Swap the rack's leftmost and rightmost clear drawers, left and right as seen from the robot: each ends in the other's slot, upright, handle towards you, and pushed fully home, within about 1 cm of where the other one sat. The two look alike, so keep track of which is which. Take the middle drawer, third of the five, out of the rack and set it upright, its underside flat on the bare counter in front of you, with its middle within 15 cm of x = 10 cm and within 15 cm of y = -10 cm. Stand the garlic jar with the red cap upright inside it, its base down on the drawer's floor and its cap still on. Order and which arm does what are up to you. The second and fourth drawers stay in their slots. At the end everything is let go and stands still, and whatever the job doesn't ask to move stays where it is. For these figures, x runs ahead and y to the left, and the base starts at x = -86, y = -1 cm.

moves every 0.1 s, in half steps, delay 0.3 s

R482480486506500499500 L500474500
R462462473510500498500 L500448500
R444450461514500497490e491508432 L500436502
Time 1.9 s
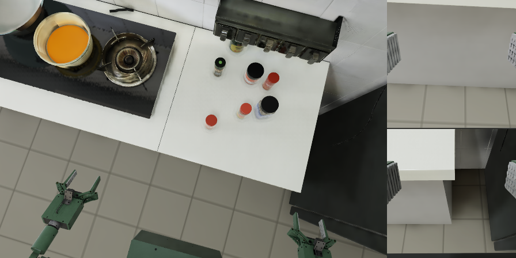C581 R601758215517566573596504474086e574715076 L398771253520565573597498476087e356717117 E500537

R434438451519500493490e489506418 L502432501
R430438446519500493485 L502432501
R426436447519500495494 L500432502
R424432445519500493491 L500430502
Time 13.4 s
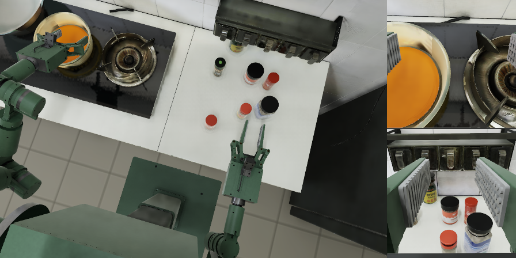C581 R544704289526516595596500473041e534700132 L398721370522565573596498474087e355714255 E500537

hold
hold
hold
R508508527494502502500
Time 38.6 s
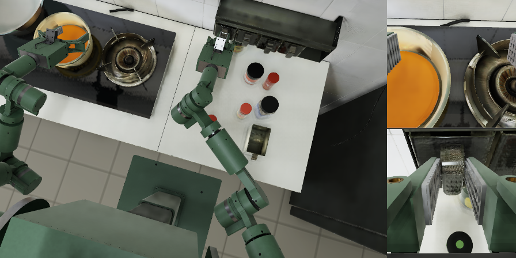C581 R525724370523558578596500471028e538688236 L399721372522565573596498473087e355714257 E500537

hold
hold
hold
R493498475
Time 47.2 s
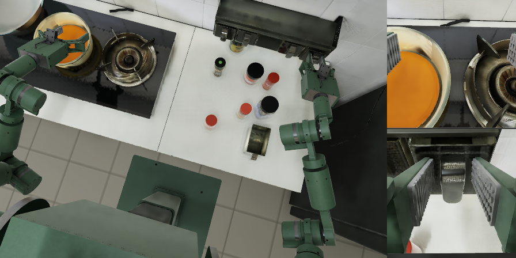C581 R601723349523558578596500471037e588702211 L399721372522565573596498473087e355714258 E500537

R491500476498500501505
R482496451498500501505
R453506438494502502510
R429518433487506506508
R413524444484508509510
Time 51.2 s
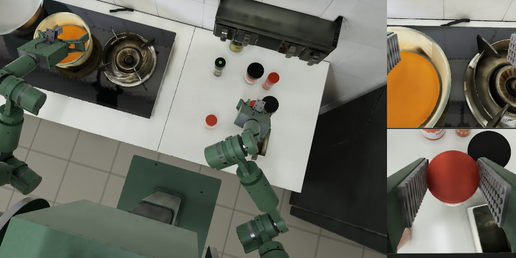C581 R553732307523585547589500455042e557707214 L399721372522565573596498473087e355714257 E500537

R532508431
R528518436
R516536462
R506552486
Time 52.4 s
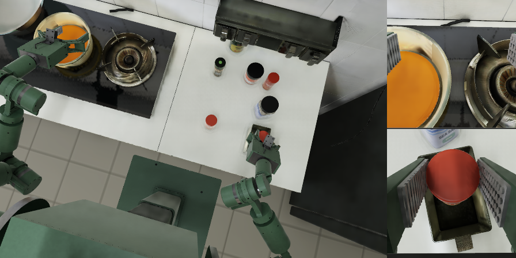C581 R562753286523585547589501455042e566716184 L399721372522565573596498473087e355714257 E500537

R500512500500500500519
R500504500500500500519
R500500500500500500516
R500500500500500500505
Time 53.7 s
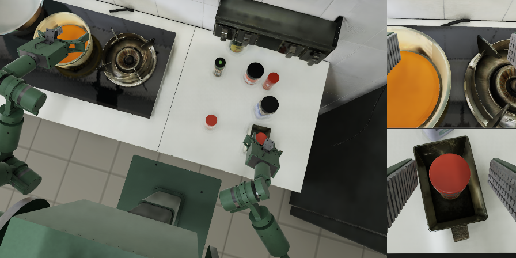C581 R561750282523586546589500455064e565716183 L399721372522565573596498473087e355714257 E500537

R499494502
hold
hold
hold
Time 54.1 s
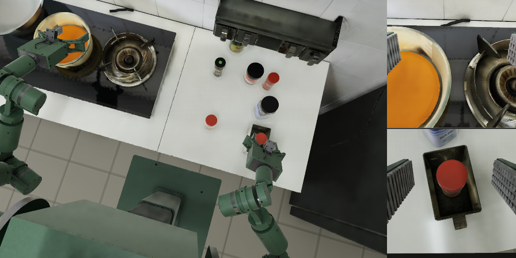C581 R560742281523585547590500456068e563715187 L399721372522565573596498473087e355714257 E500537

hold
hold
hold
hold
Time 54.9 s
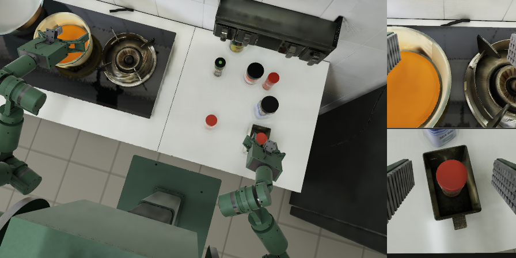C581 R560742281523585547590500456068e563715187 L399721372522565573596498473087e355714257 E500537

hold
hold
hold
hold
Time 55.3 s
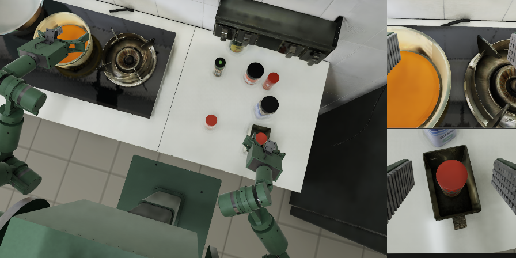C581 R560742281523585547590500456068e563715187 L399721372522565573596498473087e355714257 E500537

done
